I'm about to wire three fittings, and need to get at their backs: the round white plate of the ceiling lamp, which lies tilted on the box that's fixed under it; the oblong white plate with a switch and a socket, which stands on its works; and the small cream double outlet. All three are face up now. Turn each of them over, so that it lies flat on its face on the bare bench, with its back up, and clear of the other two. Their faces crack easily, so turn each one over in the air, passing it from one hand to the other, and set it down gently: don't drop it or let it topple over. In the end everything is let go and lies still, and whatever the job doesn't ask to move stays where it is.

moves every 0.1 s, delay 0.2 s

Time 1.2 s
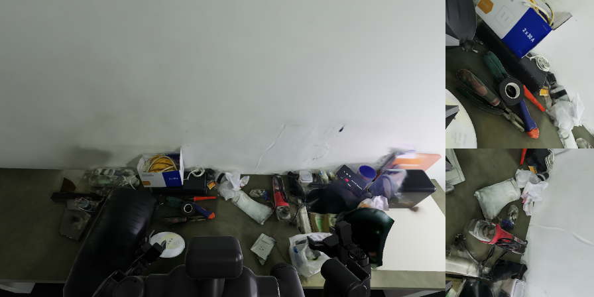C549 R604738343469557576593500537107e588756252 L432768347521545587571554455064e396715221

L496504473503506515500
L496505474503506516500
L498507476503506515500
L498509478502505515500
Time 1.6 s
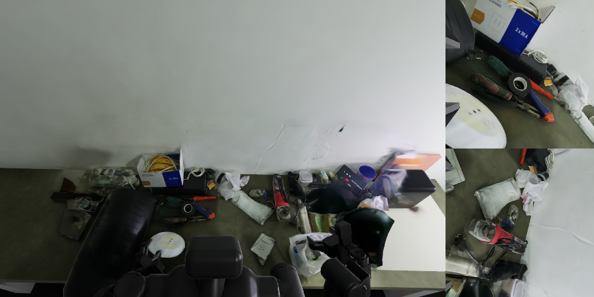C549 R604738343469557576593500537107e588756252 L430768337520543588552572454060e398700217

L499513482502505516500e510493494
L499515485502505516500e510500494
L499518490502504515500
L500518494502503514500
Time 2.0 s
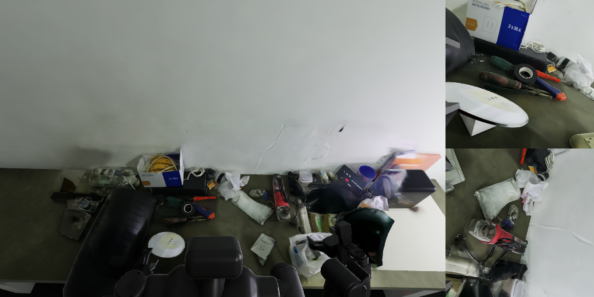C549 R604738343469557576593500537107e588756252 L429771329518542589529584454060e401695215

L501513497502502509500
L501510499501502506500
L499510501501502506500
L500510501500501505500
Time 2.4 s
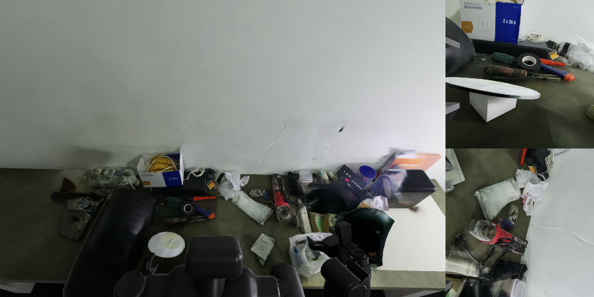C549 R604738343469557576593500537107e588756252 L429777326514542590511589456060e403698214

L500509501500501504500
L500507501501501504500
L500507501501501504500
L500507501500501504500
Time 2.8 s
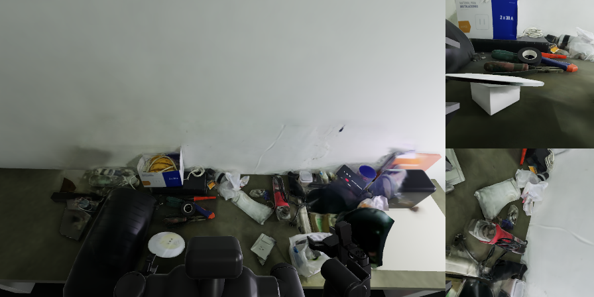C549 R604738343469557576593500537107e588756252 L429781327513542590504590457060e403702214

L500506501500501503500
L500503501
hold
hold
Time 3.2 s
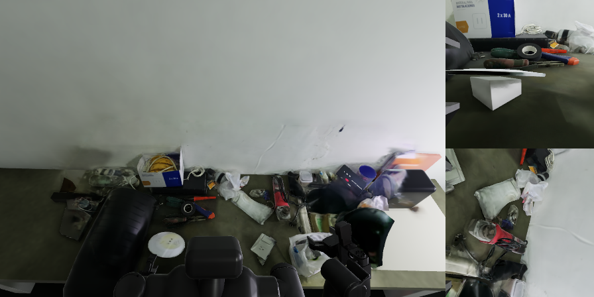C549 R604738343469557576593500537107e588756252 L429783327512542590499591458060e403704214

hold
L502503510500505500486
L505506519500510498486
L505506523501507499490
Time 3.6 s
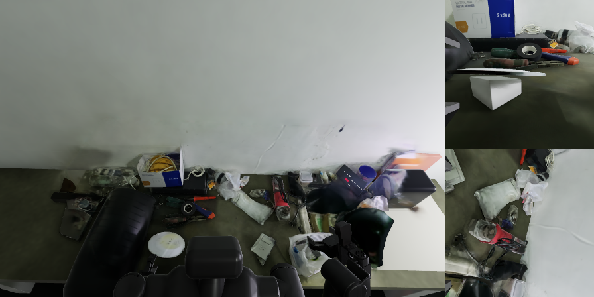C549 R604738343469557576593500537107e588756252 L430784327514542590498590457058e402705215

L503506521
L503505516
L502504512
L501503506500500500460
